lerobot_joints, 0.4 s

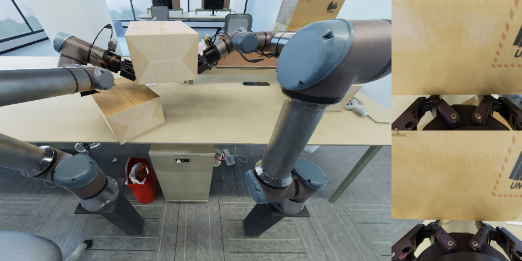R joints 100 -82 92 -90 -26 80, 451 40 223, -23 87 -44, 97 25 0, 87. L joints 72 -108 126 -151 -137 -142, 398 225 220, 23 -84 -50, -96 -26 0, 88. Camera -278 -18 514, 72 1 -69, 1 -100 0
{"right_j1.pos": 99.9, "right_j2.pos": -82.1, "right_j3.pos": 91.7, "right_j4.pos": -89.9, "right_j5.pos": -26.3, "right_j6.pos": 80.0, "right_grip.pos": 99, "left_j1.pos": 72.2, "left_j2.pos": -108.5, "left_j3.pos": 126.1, "left_j4.pos": -151.2, "left_j5.pos": -137.2, "left_j6.pos": -142.0, "left_grip.pos": 100}

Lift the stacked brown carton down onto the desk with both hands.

{"right_j1.pos": 96.5, "right_j2.pos": -86.0, "right_j3.pos": 96.5, "right_j4.pos": -92.7, "right_j5.pos": -26.8, "right_j6.pos": 82.2, "right_grip.pos": 100, "left_j1.pos": 70.1, "left_j2.pos": -104.3, "left_j3.pos": 122.2, "left_j4.pos": -149.0, "left_j5.pos": -138.0, "left_j6.pos": -139.0, "left_grip.pos": 100}
